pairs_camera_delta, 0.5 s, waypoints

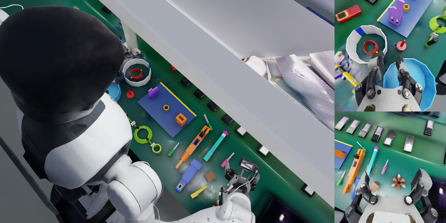R 311 238 943, 34 -47 82, 90 40 -15, 120. L -254 -170 1177, 78 36 51, -21 92 -33, 31. Camera 1131, 0 -35 -94

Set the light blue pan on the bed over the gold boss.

L: position x=-118 y=-24 z=+19 rotation rx=-0.7 ry=-30.5 rz=-18.5 grip=+1
